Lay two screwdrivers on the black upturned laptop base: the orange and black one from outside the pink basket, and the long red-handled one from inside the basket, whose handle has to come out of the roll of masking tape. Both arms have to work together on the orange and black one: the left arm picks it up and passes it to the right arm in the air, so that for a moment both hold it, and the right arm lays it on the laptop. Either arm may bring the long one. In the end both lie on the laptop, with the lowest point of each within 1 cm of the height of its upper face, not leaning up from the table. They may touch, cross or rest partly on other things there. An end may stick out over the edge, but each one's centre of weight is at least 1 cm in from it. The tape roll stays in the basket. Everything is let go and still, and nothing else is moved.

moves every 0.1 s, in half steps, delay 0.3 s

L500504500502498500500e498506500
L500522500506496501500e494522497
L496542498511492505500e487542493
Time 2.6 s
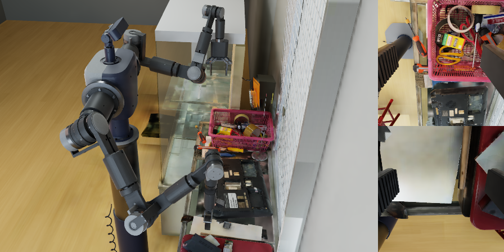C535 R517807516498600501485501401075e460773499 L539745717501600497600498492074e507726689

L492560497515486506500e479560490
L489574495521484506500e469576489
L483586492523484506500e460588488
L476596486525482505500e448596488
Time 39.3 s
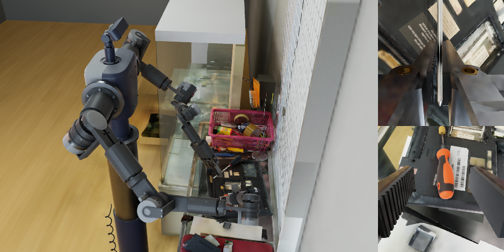C535 R543801544491571570598496517051e472755494 L535816602552585490566452442005e485768687

L500506500
hold
hold
hold
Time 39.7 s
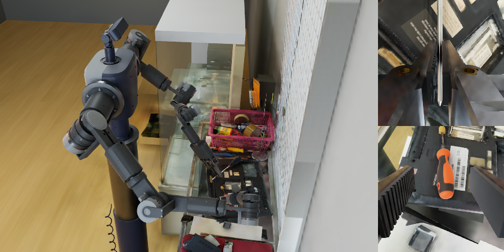C535 R543801544491571570598496517051e472755494 L535817601552585490566452442005e485769687

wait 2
L500502500500500500521
L500500500500500500521
L498500500500500500518
L500500500500500500505
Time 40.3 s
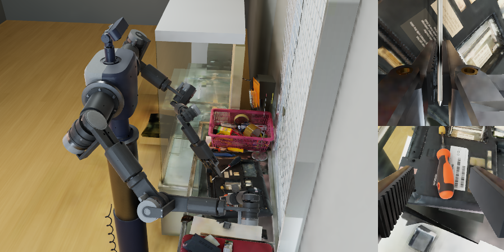C535 R543801544491571570598496517051e472755494 L535818601552585490566452442006e485769687

hold
hold
hold
hold
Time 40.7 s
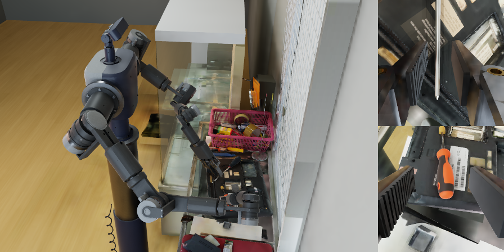C535 R543801544491571570598496517051e472755494 L535818601552585490566452442024e485769687

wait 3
L493474507e506494499
L476414523e520480500
L466374536e530468499
L475394531e524472499
L493452511e512488501
L500490500
hold
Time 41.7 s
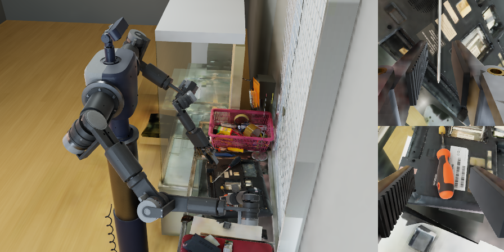C535 R543801544491571570598496517051e472755494 L529801607551585490567453442024e488766687

hold
hold
hold
hold
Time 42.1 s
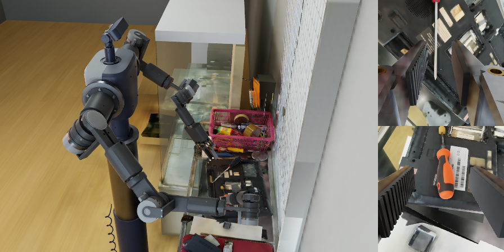C535 R543801544491571570598496517051e472755494 L528797608552585490566452442024e489764687

hold
hold
hold
hold
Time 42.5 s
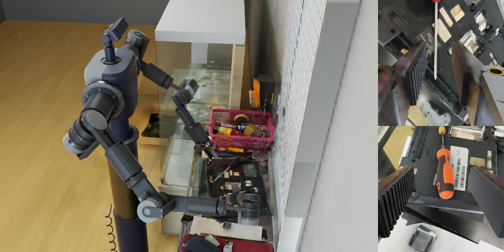C535 R543801544491571570598496517051e472755494 L528797608552585490566452442024e489764687

hold
hold
hold
hold
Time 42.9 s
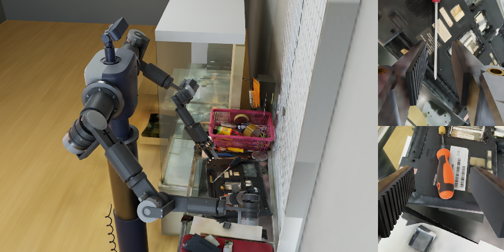C535 R543801544491571570598496517051e472755494 L528797608552585490566452442024e489764687

done
